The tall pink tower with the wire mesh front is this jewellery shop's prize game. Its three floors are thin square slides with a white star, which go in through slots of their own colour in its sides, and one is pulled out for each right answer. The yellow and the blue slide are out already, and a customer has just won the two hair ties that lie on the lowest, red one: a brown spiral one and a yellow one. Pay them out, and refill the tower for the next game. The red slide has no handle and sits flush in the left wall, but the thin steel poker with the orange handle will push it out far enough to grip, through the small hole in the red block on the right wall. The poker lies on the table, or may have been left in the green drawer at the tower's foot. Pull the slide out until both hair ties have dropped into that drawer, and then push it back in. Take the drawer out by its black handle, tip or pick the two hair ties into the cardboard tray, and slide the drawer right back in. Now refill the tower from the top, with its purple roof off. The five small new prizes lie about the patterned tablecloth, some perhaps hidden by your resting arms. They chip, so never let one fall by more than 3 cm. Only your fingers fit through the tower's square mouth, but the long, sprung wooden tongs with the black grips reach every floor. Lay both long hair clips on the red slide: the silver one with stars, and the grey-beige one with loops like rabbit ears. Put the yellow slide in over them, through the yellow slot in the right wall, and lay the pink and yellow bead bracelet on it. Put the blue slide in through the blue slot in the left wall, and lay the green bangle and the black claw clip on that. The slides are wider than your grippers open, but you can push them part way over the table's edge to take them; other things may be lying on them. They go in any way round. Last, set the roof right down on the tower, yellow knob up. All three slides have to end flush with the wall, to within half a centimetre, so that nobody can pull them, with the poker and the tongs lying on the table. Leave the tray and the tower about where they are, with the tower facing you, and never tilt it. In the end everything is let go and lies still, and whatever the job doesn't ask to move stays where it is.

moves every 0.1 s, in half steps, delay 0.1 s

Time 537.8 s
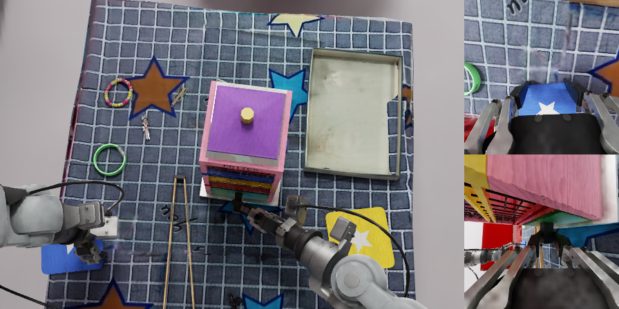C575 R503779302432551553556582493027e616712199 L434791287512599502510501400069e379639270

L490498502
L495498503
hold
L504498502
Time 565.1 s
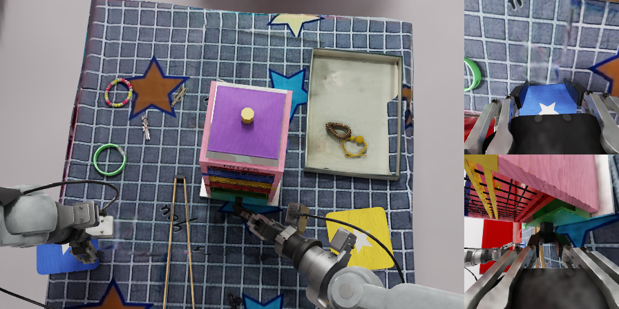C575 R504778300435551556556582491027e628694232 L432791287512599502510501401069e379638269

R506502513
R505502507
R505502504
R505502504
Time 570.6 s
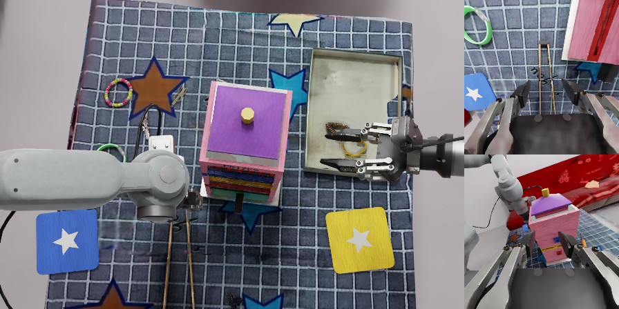C575 R537716313408535517525519595049e639664223 L472776297499600498600501501062e394661286

R442458521516488491500
R439458521517488493500
R458470512512490496500 Le493520490
R464478508509492496500 Le492524489
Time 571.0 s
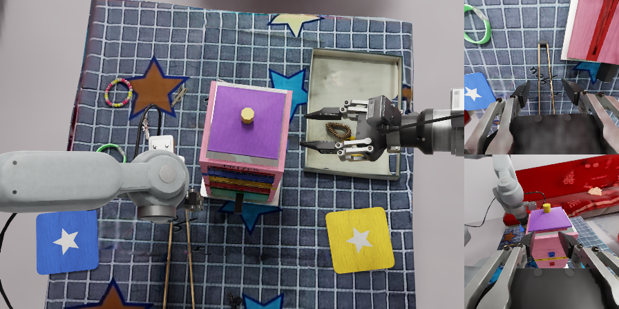C575 R528709318409538515519507598049e638667229 L472776298499600498600501501062e393663285

R464484508507494495500 L503502498
R461482507507494495500
R468486503505496497500
R474488501504496499500
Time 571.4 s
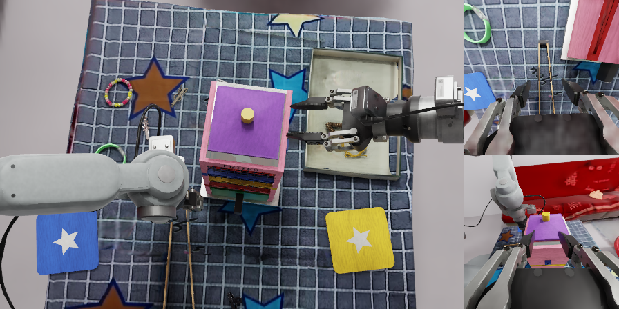C575 R523706320410540515517502598049e637669233 L473776297499600498600501501062e392666284

R477492499503496498500 Le495514493
R480494499 Le494516492
R480492499503496498500
R480494499
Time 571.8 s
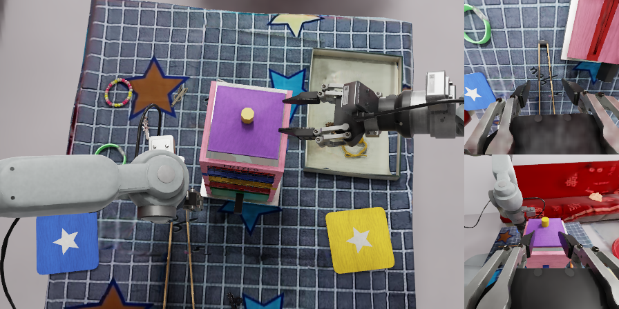C575 R520705321410541515516500599049e636669235 L473776297499600498600501501062e391667283

R480492499502496499500
R485496496
R489500495
R492502496
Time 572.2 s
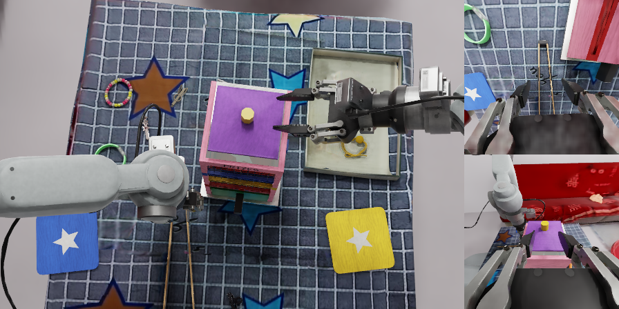C575 R518703322410541514515498599049e635670237 L473776297499600498600501501062e391667283

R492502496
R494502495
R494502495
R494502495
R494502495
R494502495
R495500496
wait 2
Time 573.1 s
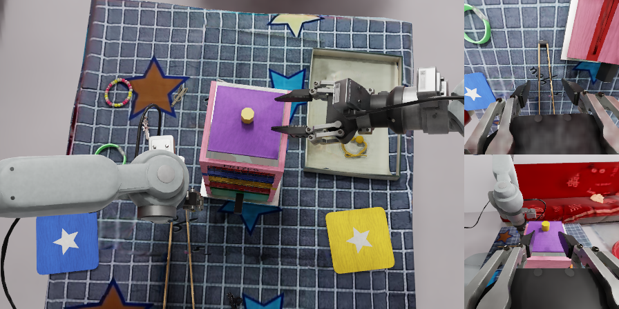C575 R517703321410541514515499599049e635670238 L473776297499600498600501501062e391668283

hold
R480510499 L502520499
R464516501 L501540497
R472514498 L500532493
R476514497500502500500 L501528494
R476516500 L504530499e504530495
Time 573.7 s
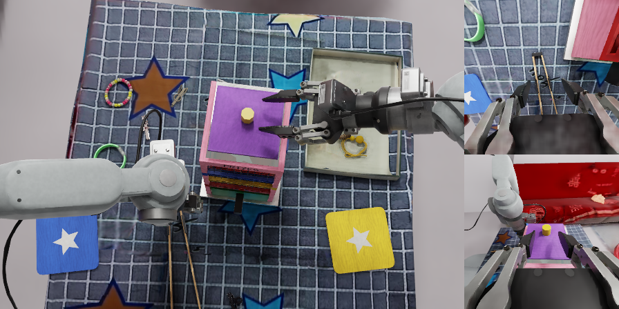C575 R512705322410541515515498599049e634672240 L473781297499600498600501501062e392670283

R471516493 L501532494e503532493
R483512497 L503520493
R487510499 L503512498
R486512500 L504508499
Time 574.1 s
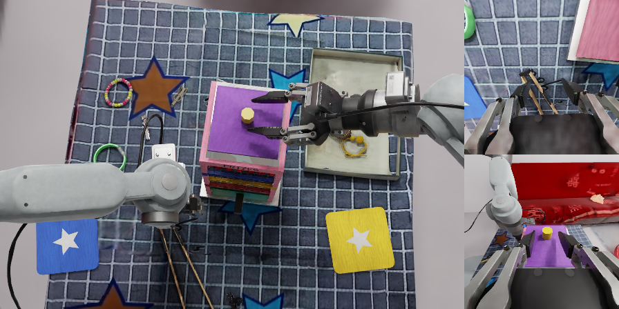C575 R508707322410541515516498599049e633673242 L472786297499600498600501501062e393674282

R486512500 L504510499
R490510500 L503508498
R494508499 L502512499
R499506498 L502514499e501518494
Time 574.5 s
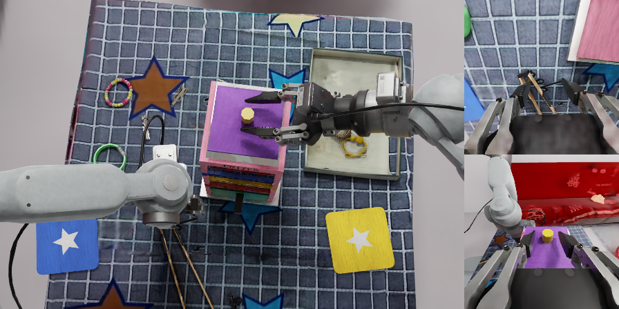C575 R505708323410541515515498599049e632674244 L473788297499600498600501501062e393676282

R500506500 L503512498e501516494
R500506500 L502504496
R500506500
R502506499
